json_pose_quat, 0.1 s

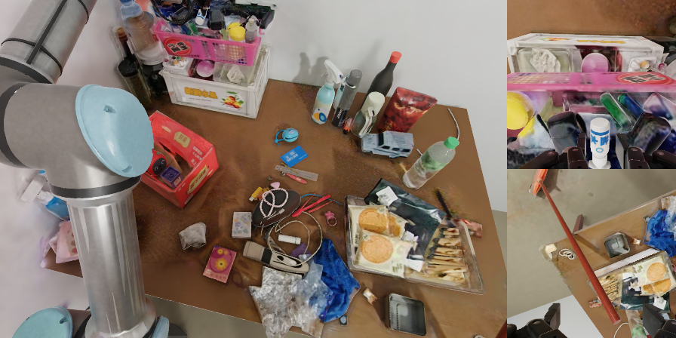R 372 -372 434, 47 -1 -88, 3 100 1, 87. L 807 621 355, 39 17 -90, -39 92 0, 36. Camera 231 5 809, 42 30 -86, 58 -81 0
{"right": {"position": [0.372, -0.372, 0.434], "rotation": [0.240, 0.016, 0.971, 0.000], "gripper": 0.087}, "left": {"position": [0.807, 0.621, 0.355], "rotation": [0.214, -0.196, 0.956, 0.044], "gripper": 0.036}}

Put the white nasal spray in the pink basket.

{"right": {"gripper": 0.088}, "left": {"position": [0.801, 0.619, 0.381], "rotation": [0.232, -0.195, 0.952, 0.047]}}
